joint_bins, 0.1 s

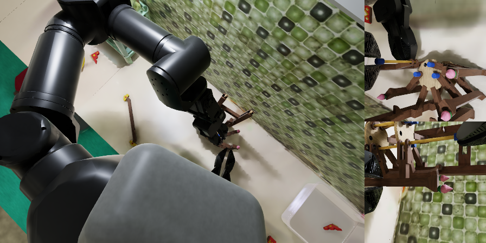R joints 144 -129 -60 -109 -25 -35 -73, 285 -96 75, 91 32 -25, 33 -94 1, 11. L joints 104 137 103 -131 -86 -65 -14, 280 -35 200, 3 -54 -84, 99 13 -5, 9. Camera 160 37 851, 11 10 -99, 67 -74 0

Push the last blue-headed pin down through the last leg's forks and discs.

128 128 128 128 128 128 128 0 126 128 129 128 132 127 127 0
